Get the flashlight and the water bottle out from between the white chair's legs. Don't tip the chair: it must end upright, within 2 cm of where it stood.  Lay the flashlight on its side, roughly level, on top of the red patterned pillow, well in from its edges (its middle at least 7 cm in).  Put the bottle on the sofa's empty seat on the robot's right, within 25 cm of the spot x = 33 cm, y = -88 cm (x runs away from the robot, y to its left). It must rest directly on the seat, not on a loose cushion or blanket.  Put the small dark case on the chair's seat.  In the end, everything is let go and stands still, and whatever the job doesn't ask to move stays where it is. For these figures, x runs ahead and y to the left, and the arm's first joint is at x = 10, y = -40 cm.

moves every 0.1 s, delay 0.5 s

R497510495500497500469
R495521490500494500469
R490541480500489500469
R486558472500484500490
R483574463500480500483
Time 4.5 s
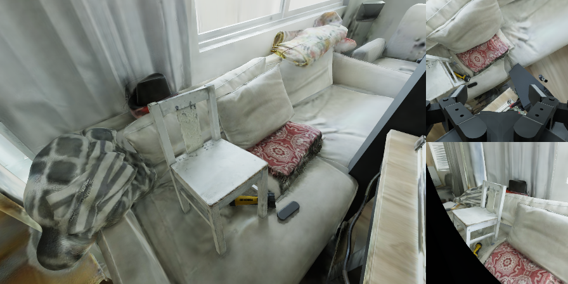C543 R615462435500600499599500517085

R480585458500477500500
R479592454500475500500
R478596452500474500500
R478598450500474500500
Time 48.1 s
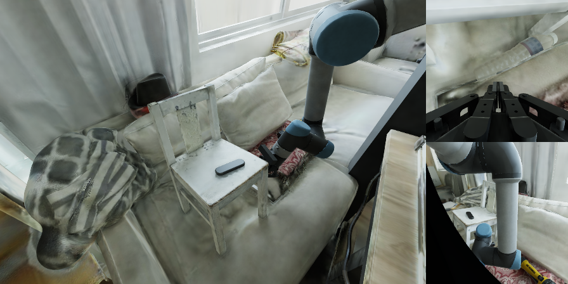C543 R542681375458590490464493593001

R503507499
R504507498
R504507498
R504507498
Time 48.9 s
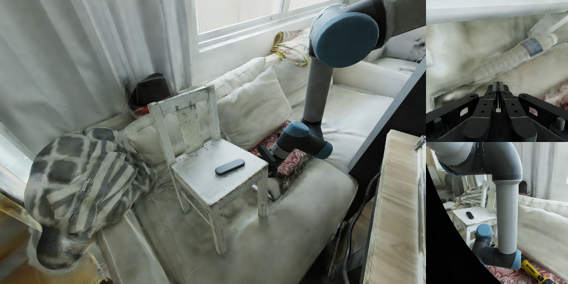C543 R541682375457590491465493593001

R504507498
R504507499
R504508499
R504507498
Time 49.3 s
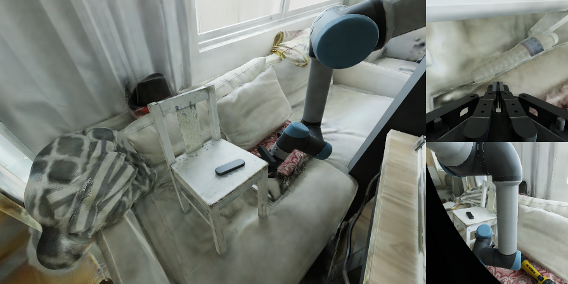C543 R541683375457590491465493593001

R504507498
R504507498
R504508498
R504508498
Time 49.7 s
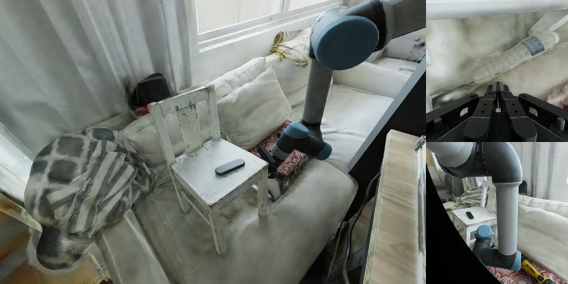C543 R541684375457590491465493593001

R504507498
R504507498
R504507498
R504507498
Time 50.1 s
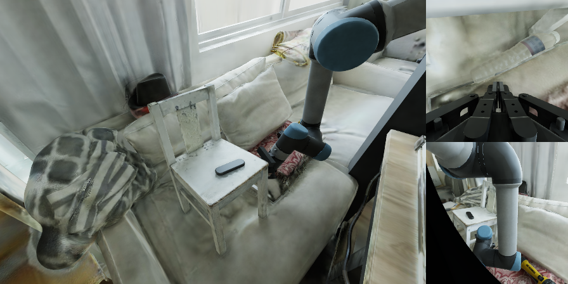C543 R541685375457590491465493593001

R504508498
R504507498
R504507498
R504507498
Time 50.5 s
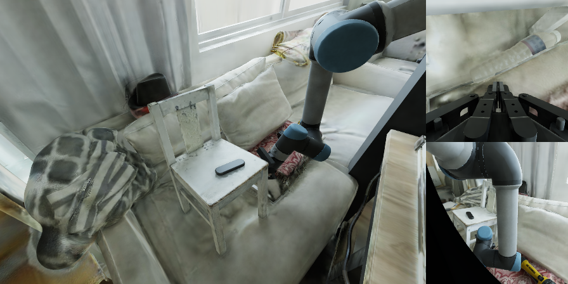C543 R541686375457590491465493593001

R504507498
R504508498
R504507498
R504507498
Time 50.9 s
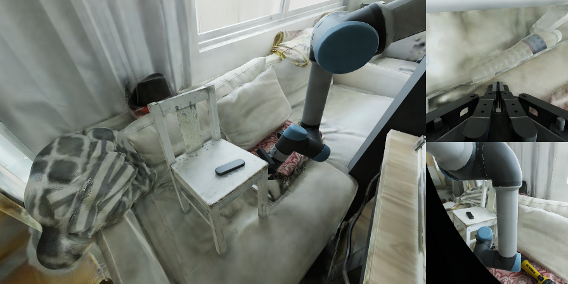C543 R541687375457590491465493593001

R504507499
R505508499
R504508498
R504507498
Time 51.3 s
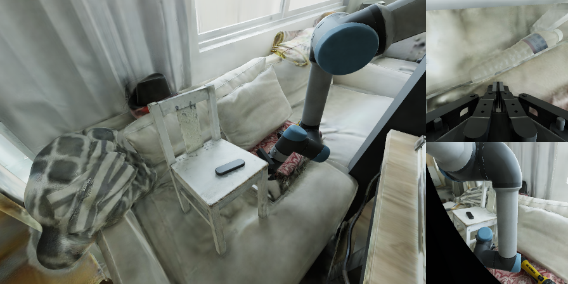C543 R541687375457590491465493593001

R504507498
R504507498
R504507498
R504508498
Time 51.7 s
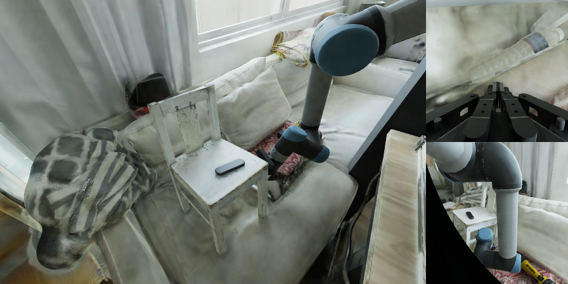C543 R540688376457590491465493593001

R504507498
R504507498
R505507498
R505507498
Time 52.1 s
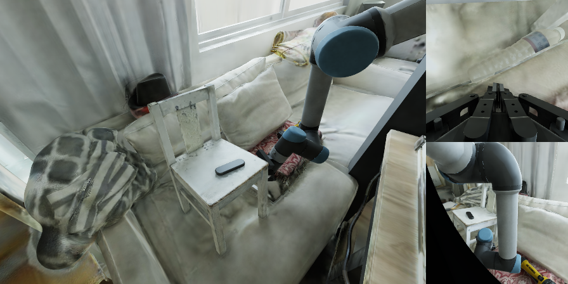C543 R540689376457590491465493593001

R504508498
R504507498
R504507498
R504507498
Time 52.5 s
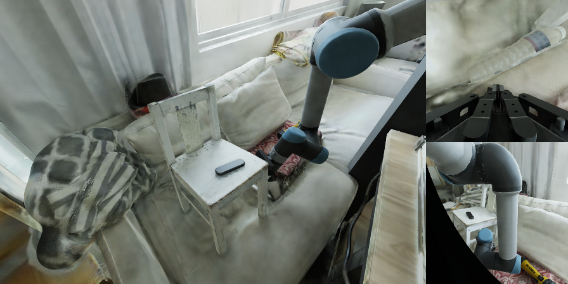C543 R540690376457590491465493593001

R504507498
R504508499
R504507499
R504507498
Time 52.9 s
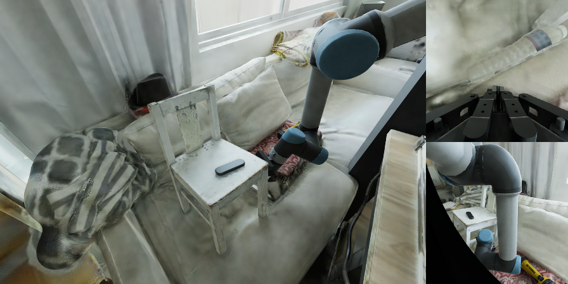C543 R540691376457590491465493593001

R504507498
R504507498
R504508498
R500500500
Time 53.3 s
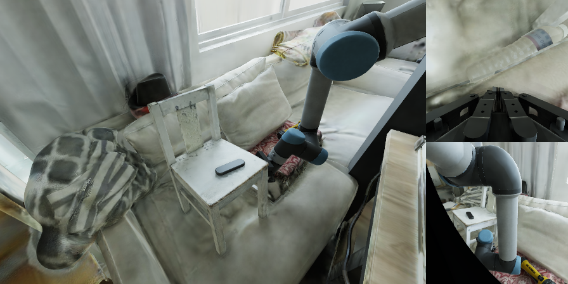C543 R540692376457590491465493593001

R500500500500500500499
R501499500
hold
hold
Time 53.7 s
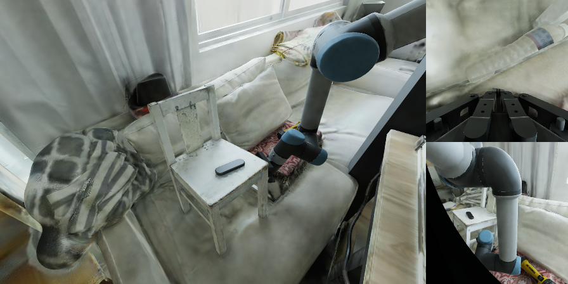C543 R540693376457590491465493593001

hold
hold
hold
hold
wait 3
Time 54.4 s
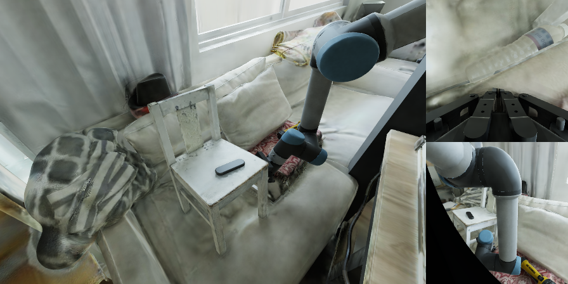C543 R540692376457590491465493593001

R500501500
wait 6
R502501499
R499506496499500501499
R497505493
R494504491498500503499
R500500500500500500499
R500500500
hold
hold
hold
hold
hold
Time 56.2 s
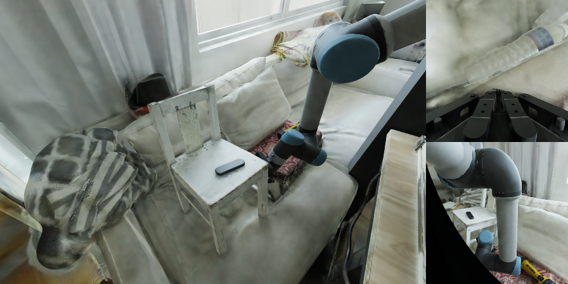C543 R539693376457590491465493593001

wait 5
R500498500502496495499
R500497501503493490499
R500496502505489486499
R501496502505487482499
R501495502506486482499
R501494502506486482499
R500495501504489486499
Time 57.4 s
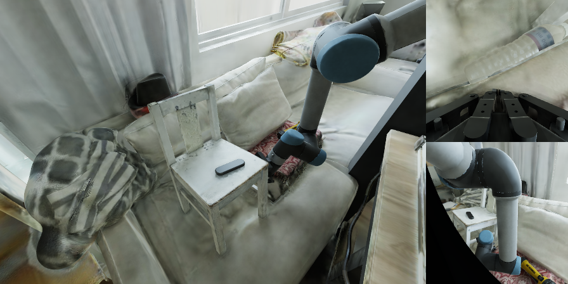C543 R539693376458590491464493593001

R499495501503493491499
R498496501502496495499
R497496501501498498499
R497497500
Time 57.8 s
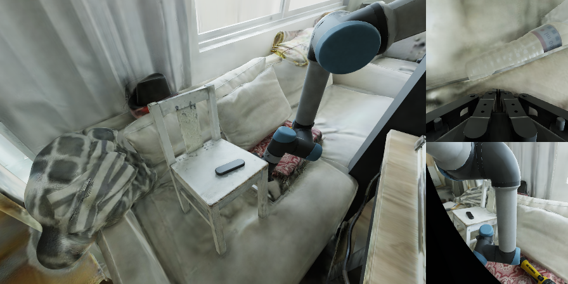C543 R540693376471595491454495589001

R497497500
R497497500
R498498500
R498499500
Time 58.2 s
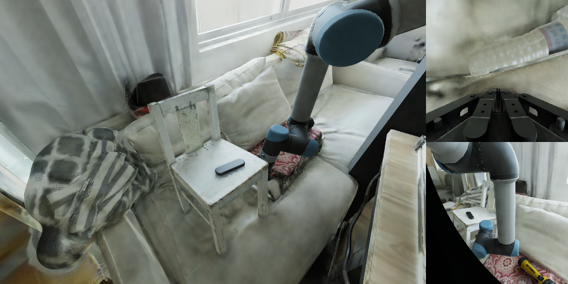C543 R540692377481598492448497585001

hold
hold
hold
R500501501
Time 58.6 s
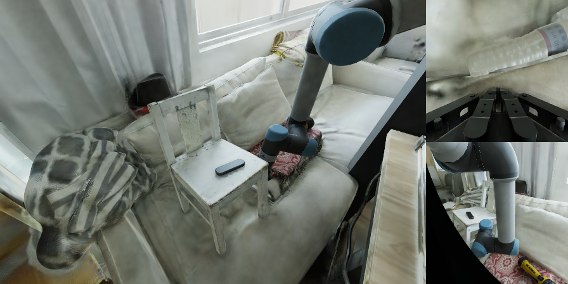C543 R540692377482598492447497585001

R501502501
R502503501
R502504501
R503505501
R504506501
R505506501
R505507501
R505507501
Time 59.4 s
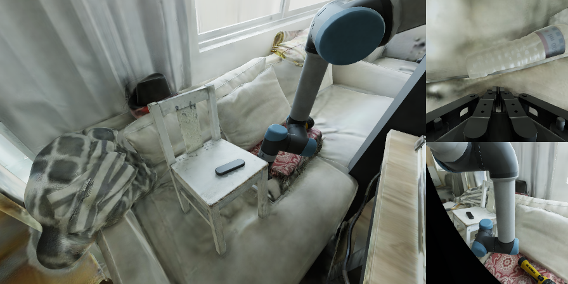C543 R539691377481598492447497585001

R505507501
R506507501
R506507501
R506507500
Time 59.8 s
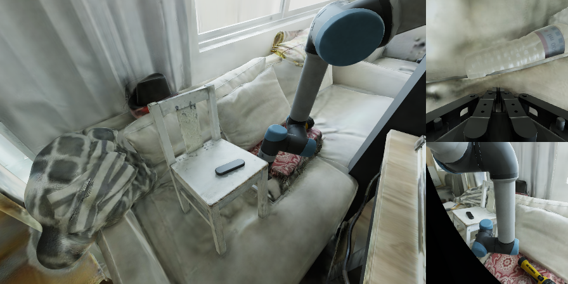C543 R539692377481598492447496585001

R505507500
R505507500
R505507500
R505507500
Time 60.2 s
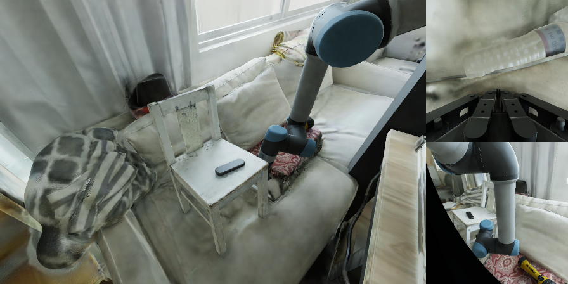C543 R539693378481598492447496585001

R505507499
R505507499
R505507499
R505506499
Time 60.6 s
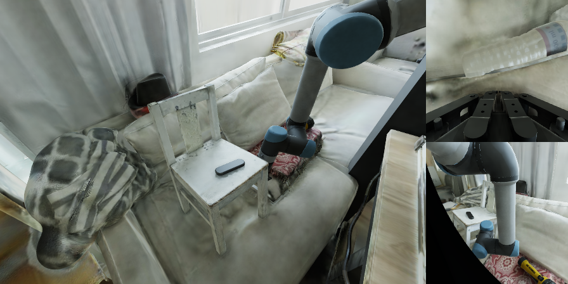C543 R539694378481598492447496585001

R504505498
R503505497
R503504497
R503504496
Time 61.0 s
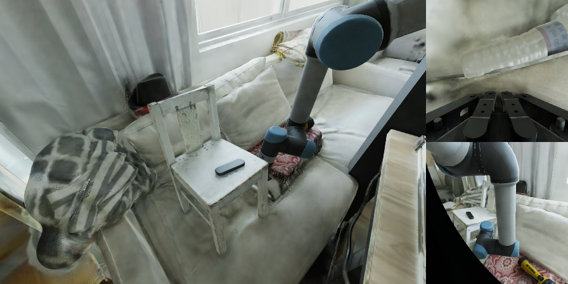C543 R539694378480598492447496585001

R503503496
R503503496
R502503496
R502503496
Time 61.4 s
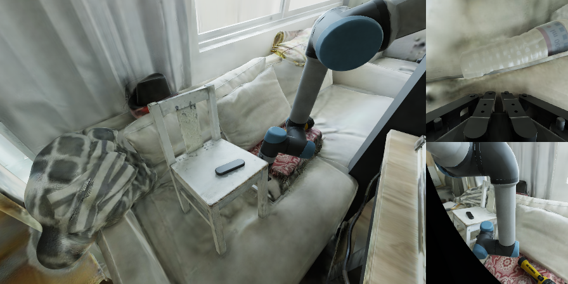C543 R539695378480598492447496585001

R501503496
R501503496
R502503496
R502503496
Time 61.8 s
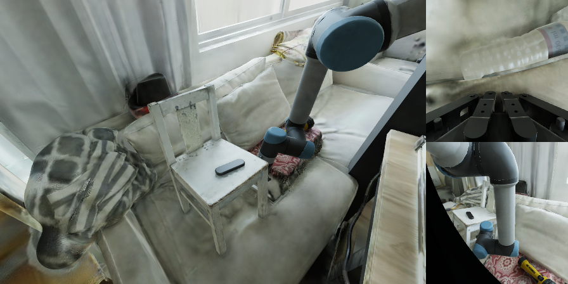C543 R538695377481598492447496585001

R502503496
R502503496
R502503496
R502503496
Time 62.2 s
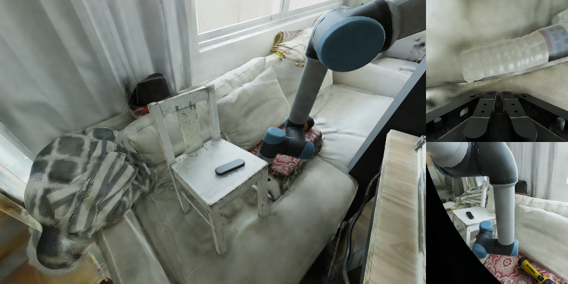C543 R538695377481598492447496585001

R502503496
R502502496
R502502496
R502502496
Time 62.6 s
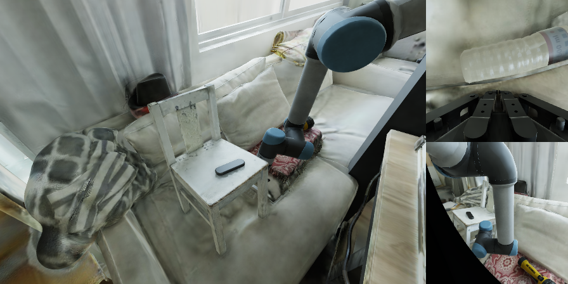C543 R537695376481598492447496585001

R501502496
R500502496
R500502496
R500502497
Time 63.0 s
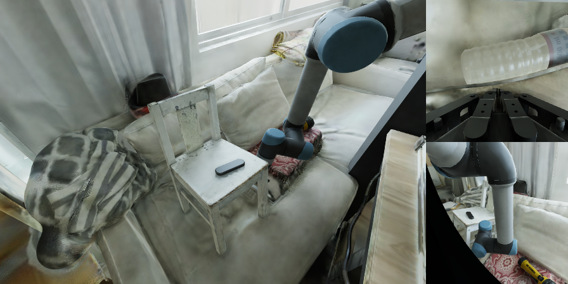C543 R536695375481598492447496585001

R500502497
R500502497
R500502497
R500502496
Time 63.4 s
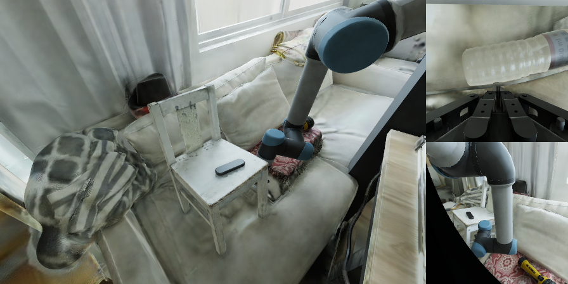C543 R536695374481598492447496585001

R500502496
R501502496
R501502496
R501502497
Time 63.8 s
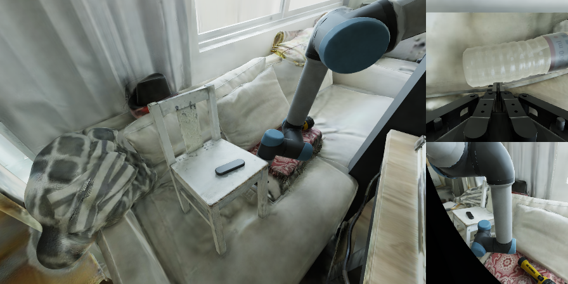C543 R535695374481598492447496585001

R502502498
R502502499
R503502499
R503502499
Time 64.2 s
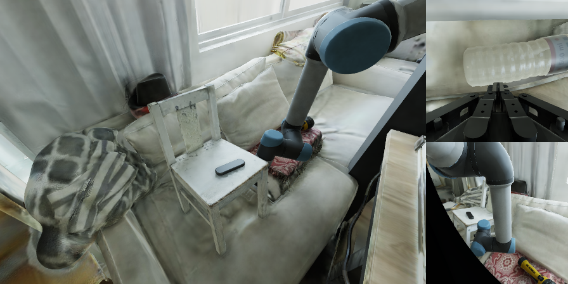C543 R534695373481598492447496585001

R503502499
R503502499
R503502500
R502501500
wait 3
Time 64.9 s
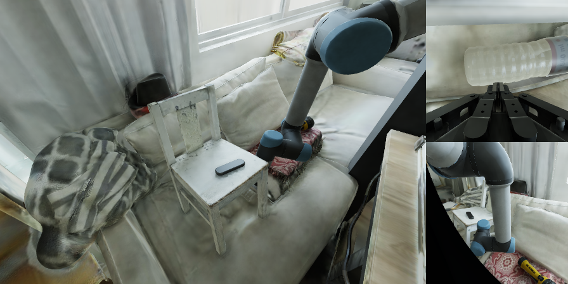C543 R534695372481598492447497585001

R502493502499502505499
R503485503498504510499
R502477502496506517540
R500471501495508522540
R496467498494509527540
R493465495494509529540
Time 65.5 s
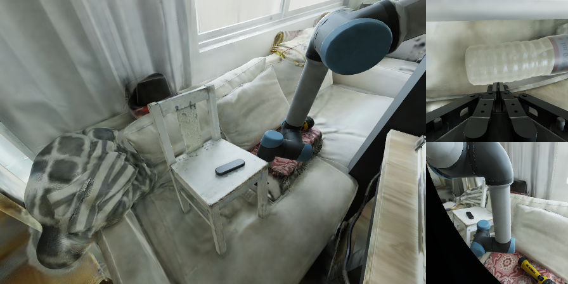C543 R535695372481598492447497585001

R493468494494509527540
R493472494494507525540
R495480495496505518537
R497487496497503511537
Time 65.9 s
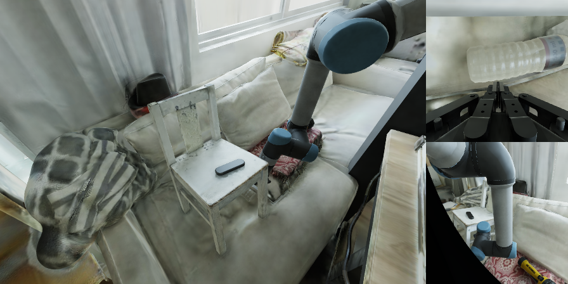C543 R536691373470595491452493587008

R498492497498502506524
R498495498499501503510
R498497499
R499498499
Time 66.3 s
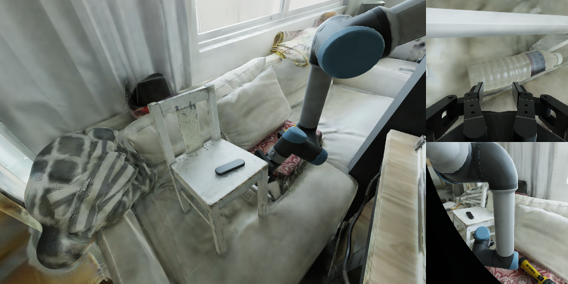C543 R534684372449585490461487591048

hold
hold
hold
hold
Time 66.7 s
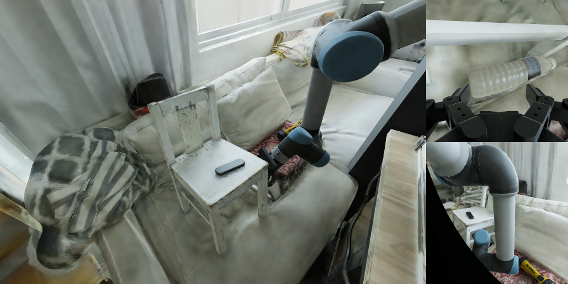C543 R534681372443581490464485592078

hold
R489504499499501505500
R479508498497501510500
R470512496496504513500
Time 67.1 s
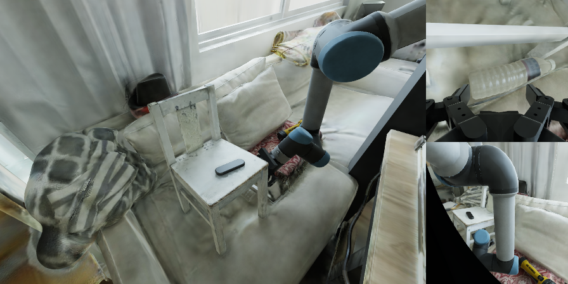C543 R534681371442581490464485592078

R465514496496507515500
R467515496496511512500
R470516496497515510500
R477516497498518506500
R482516499499520503500
R488515500499520500500
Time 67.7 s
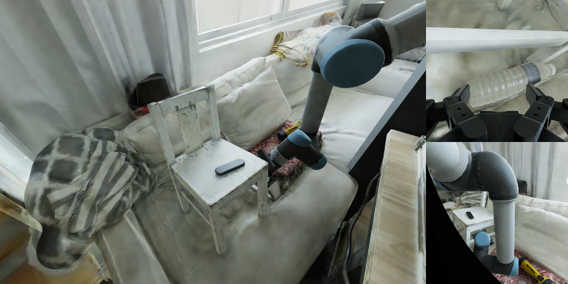C543 R530683371437577489466485593078

R493513501500520498500
R496511501499520497500
R499509502499520497500
R501508502498520497500
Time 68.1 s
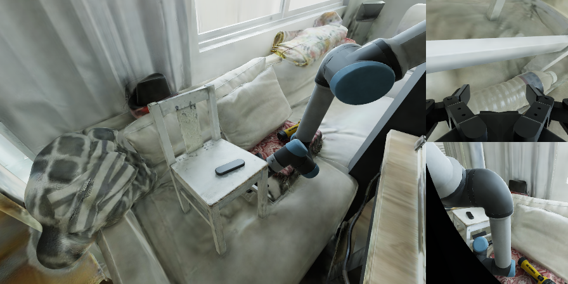C543 R523686370430571493476485596078

R502507502497520498500
R503506502496520498500
R504505501495520499500
R504505501495520499500
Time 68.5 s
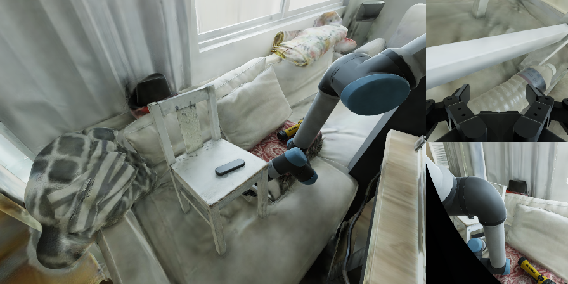C543 R520690369430571505494486599078

R505505501494519500500
R505505501494519500500
R505506501493519500500
R505506500493518500500
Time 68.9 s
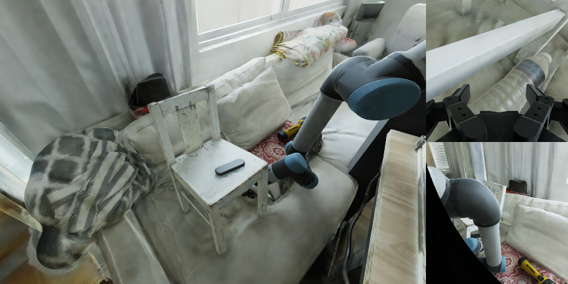C543 R520692369433573514510489599078

R505506500492518500500
R505506500492518501500
R505506499491518501500
R504506499491517501500
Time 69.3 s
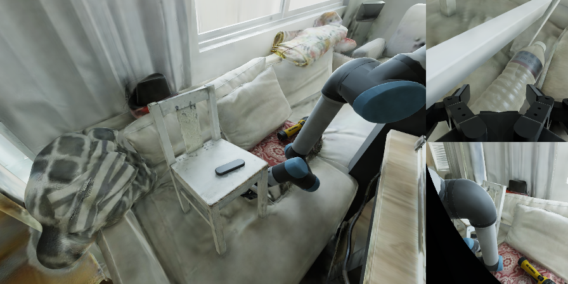C543 R521693369436574521525494597078

R505507499490517502500
R504507498490517502500
R504507498490517502500
R504508498489517502500
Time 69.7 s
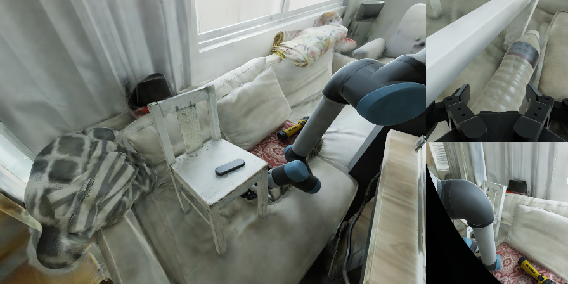C543 R523694369439576524537500593078

R504508498489516502500
R504508498489516502500
R504508497489516502500
R503508497489515502500
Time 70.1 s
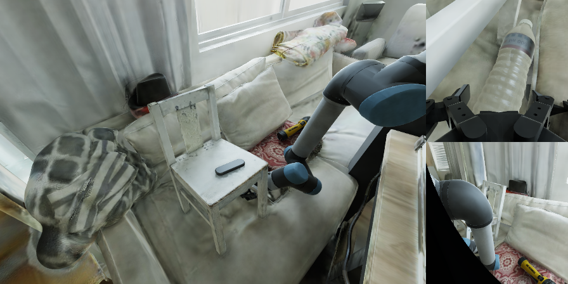C543 R524696368442577526552510585078

R503508496489514502500
R502506497491511502500
R501504498494507501500
R501502499497504501460
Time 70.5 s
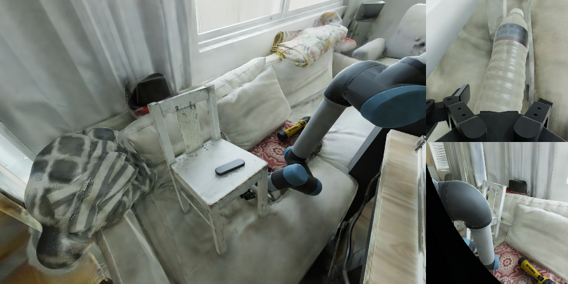C543 R525698367444579527562518576078

R500501500498502500460
R500500500499501500460
hold
R499500500500500500460
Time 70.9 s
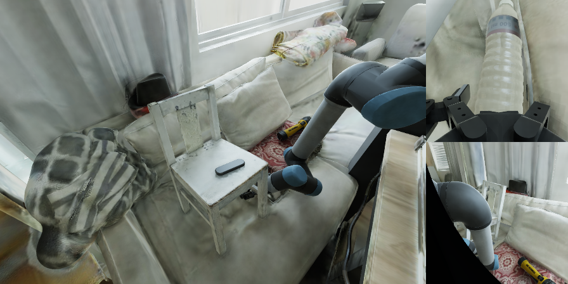C543 R526700367446580526570526566078

R499500501500500500460
R499500500500500500460
R499500500500500500460
hold
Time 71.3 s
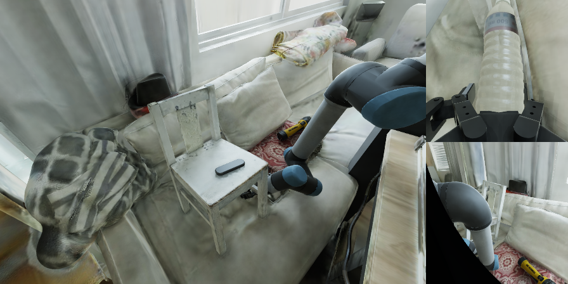C543 R526700366446580525572528564061

hold
hold
hold
hold
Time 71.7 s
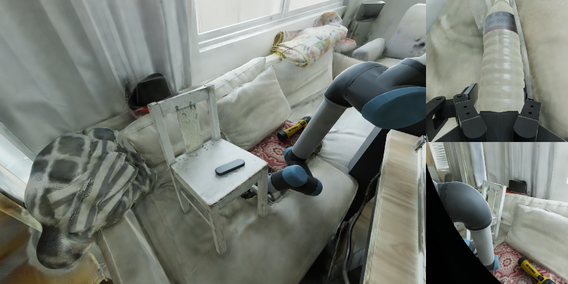C543 R526700366446580525572528564057

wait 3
R503498500502498497490
R507496499504497493490
R510495499505495490490
R512494499506494488490
R512492500507493488490
R511491501507492488490
R510491503507491489490
R510490504507490489490
R509490506507490489490
R508490508507489490490
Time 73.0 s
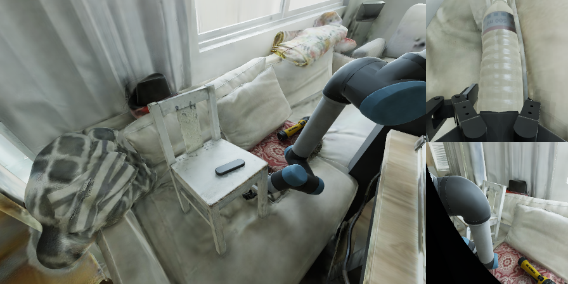C543 R528700366451583526572522566057

R507490510506489490490
R507491512506488491490
R507491513505488491490
R507491513505487492490
